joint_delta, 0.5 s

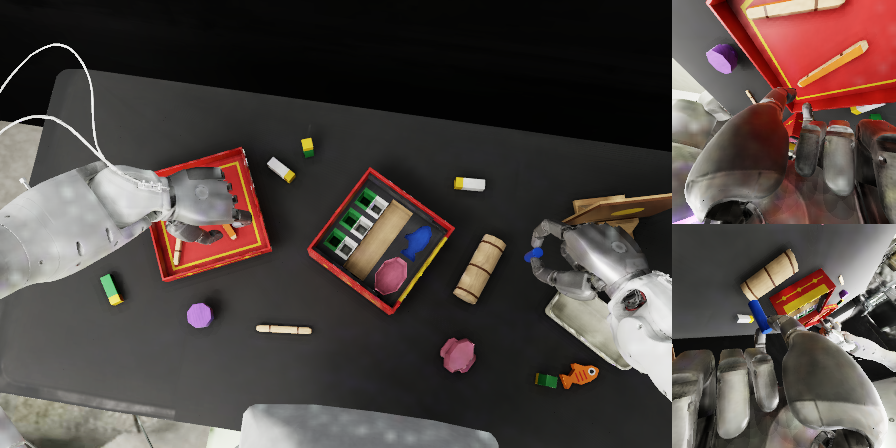R joints 105 -57 -51 92 -69 -26 10, 439 -231 132, 2 47 -88, -100 2 -1, 13, tips -45 -84 192, -43 -104 193, -26 -77 96, -8 -80 90, 10 -87 79. L joints 110 -49 -62 81 -101 -27 29, 397 255 75, -9 -10 -99, 70 -71 0, 20, tips -45 81 192, -44 109 192, -25 79 99, -6 81 93, 14 87 84. Camera 257 46 1030, 19 3 -98, 18 -98 0

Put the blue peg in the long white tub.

R531320395527495437560487t500500500i500500500r500500500 L500500500500500500500502t500500500i500499500
